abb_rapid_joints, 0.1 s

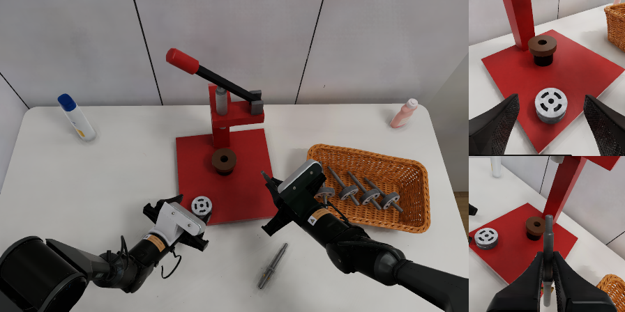R joints 34 87 -31 5 -24 -24, 327 -88 184, 74 50 -46, 64 -72 25, 10. L joints -37 107 -22 -2 -53 1, 312 93 92, 74 -49 -46, -55 -83 0, 74. Camera 6 5 927, 47 -1 -88, -2 -100 0
T_ROB_R: MoveAbsJ [33.5,86.8,-30.9,5.0,-24.5,-23.5], vmax, fine, tool0;
T_ROB_R: g_MoveTo 10.0;
T_ROB_L: MoveAbsJ [-37.2,107.4,-21.5,-2.0,-53.1,0.7], vmax, fine, tool0;
T_ROB_L: g_MoveTo 74.3;

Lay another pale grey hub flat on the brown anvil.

T_ROB_R: g_MoveTo 0.0;
T_ROB_L: g_MoveTo 75.4;
